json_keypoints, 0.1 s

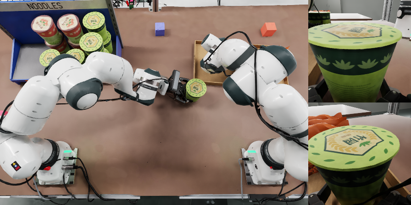R 460 -534 30, -34 -82 -46, -92 39 -1, 90. L 330 -201 24, -21 -93 -30, -98 21 1, 90. Camera -91 13 1034, 35 1 -94, 0 -100 -1
{"right": {"points": [500.5, -435.2, 84.5, 510.4, -555.0, 30.2, 409.2, -512.4, 28.8]}, "left": {"points": [355.2, -89.6, 60.2, 277.0, -189.6, 24.4, 384.0, -213.0, 23.5]}}

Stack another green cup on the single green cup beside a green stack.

{"right": {"points": [499.8, -435.0, 86.3, 509.5, -554.5, 31.3, 408.4, -511.7, 29.9]}, "left": {"points": [355.1, -89.6, 60.2, 276.6, -189.4, 24.3, 383.8, -213.0, 23.5]}}
